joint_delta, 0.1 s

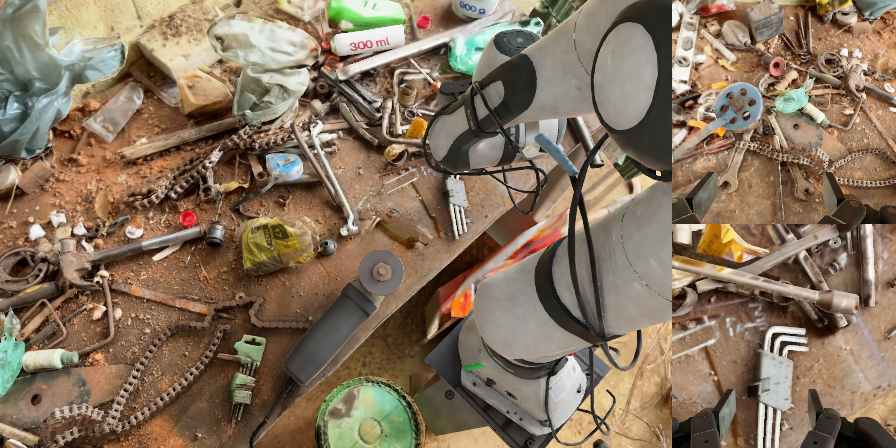R joints -26 -4 -11 -167 -3 163 1, 272 -519 77, 0 0 -100, -59 -81 0, 65. L joints 9 -63 5 -164 -2 127 10, 345 384 396, 46 0 -89, 4 -100 2, 89. Camera 69 9 970, 30 -28 -91, -68 -73 0

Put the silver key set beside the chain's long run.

R512563501508544553469499 L500500500500500500500501
